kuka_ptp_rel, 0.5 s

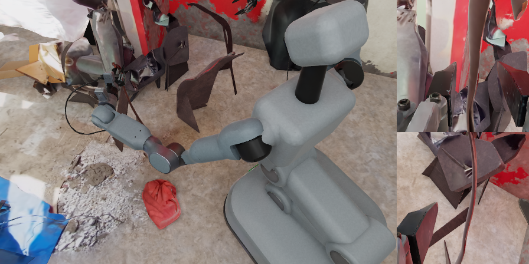R joints -132 -39 80 54 69 8 -53, 711 -336 557, 53 57 -63, 85 -41 34, 70. L joints 21 -57 -27 -43 -28 5 62, 751 337 491, 76 -65 -2, -64 -76 14, 34. Camera -229 570 1460, 41 -29 -86, -58 -81 0

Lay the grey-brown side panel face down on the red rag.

R: GRIP(71.1)
L: PTP_REL {A1 15.17, A2 5.47, A3 -7.51, A4 -15.45, A5 -4.56, A6 4.51, A7 -2.12}
L: GRIP(60.7)
